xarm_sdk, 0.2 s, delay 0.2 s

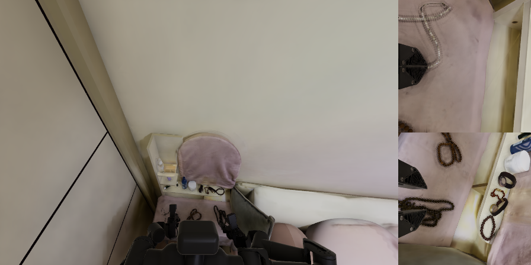R 285 -185 155, 61 27 -75, 41 -91 0, 33. L 326 165 19, 55 5 -83, 11 -99 1, 1. Camera -56 3 1339, 69 3 -72, 8 -100 4
right.set_servo_cartesian([284.8, -185.0, 155.1, -179.7, -41.8, 23.8])
right.set_gripper_position(261)
left.set_servo_cartesian([325.7, 164.8, 19.2, 179.3, -33.8, 6.7])
left.set_gripper_position(6)

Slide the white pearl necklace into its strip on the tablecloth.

right.set_servo_cartesian([284.8, -184.8, 155.1, -179.7, -41.8, 23.8])
right.set_gripper_position(267)
left.set_servo_cartesian([327.9, 167.1, 20.2, 179.6, -33.9, 6.8])
left.set_gripper_position(0)
